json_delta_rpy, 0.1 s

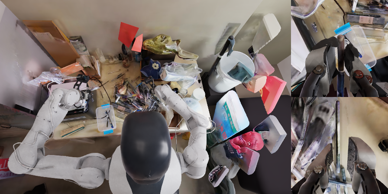R 566 -98 68, 47 26 -85, 49 -87 0, 20. L 447 328 333, 39 -22 -90, -33 -94 9, 8. Camera 55 -13 1265, 35 -2 -94, -7 -100 -1

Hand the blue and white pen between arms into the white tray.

{"right": {"grip": 0.17}, "left": {"position": {"x": 2.2, "y": 25.7, "z": 1.2}, "rotation": {"roll": 0.9, "pitch": 0.0, "yaw": -1.6}, "grip": 0.00}}
